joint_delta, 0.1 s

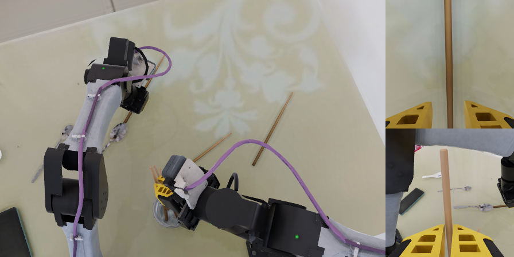R joints 62 50 56 -30 9 14, 162 30 312, 55 74 -39, 75 -64 -16, 4. L joints -19 126 98 -52 4 20, 434 72 38, 14 -12 -98, -63 -78 0, 24. Camera 51 -4 1060, 26 -5 -96, -20 -98 0

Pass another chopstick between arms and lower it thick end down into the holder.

R500499498498496502496 L499513511495497499501
